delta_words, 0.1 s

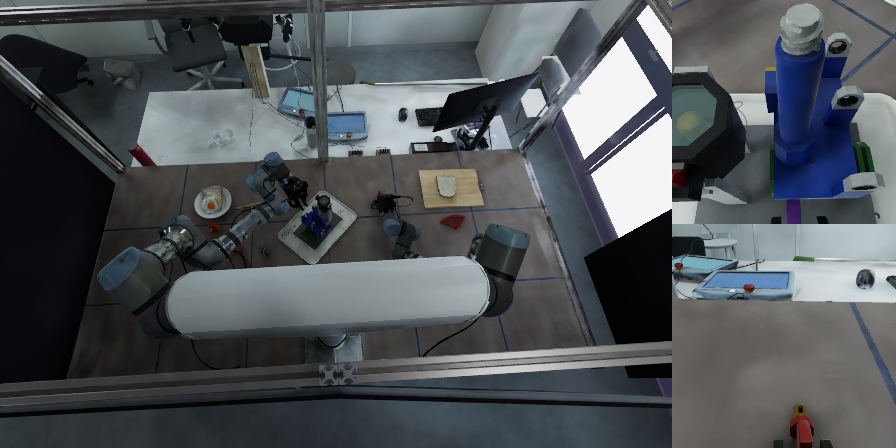R 244 1626 910, -8 54 84, 100 -1 10, 28. L -163 1485 785, 38 88 -29, -62 1 -78, 25. Camera 1651, 0 91 42, 100 0 0

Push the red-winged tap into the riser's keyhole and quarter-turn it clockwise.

R right 1 down 1 away 4 tipaway 0 open 1 L right 0 tipaway 0 close 1
